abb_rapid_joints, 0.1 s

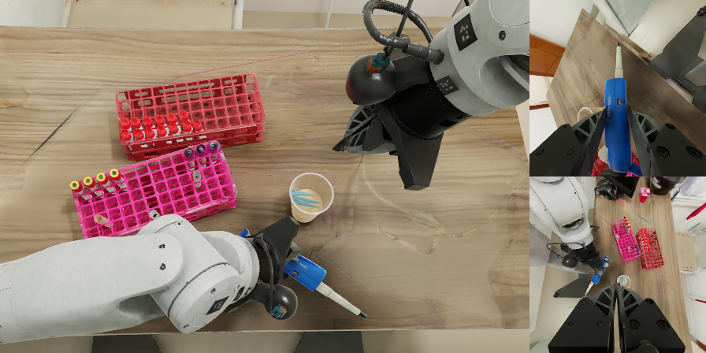R joints -133 25 156 -115 48 45 75, 334 -130 362, 6 40 -92, 100 0 6, 0. L joints 50 -57 -18 -130 36 36 -68, 265 -94 121, 22 -51 -83, -62 58 -52, 33. Camera 100 -14 846, 38 -6 -92, -3 -100 5
T_ROB_R: MoveAbsJ [-133.2,25.2,155.6,-115.3,48.3,45.0,74.9], vmax, fine, tool0;
T_ROB_R: g_MoveTo 0.0;
T_ROB_L: MoveAbsJ [49.5,-56.5,-18.2,-129.7,35.8,35.7,-67.7], vmax, fine, tool0;
T_ROB_L: g_MoveTo 32.5;

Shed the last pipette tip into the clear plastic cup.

T_ROB_L: MoveAbsJ [51.1,-57.0,-18.9,-127.5,32.6,39.2,-65.4], vmax, fine, tool0;
T_ROB_L: g_MoveTo 0.0;
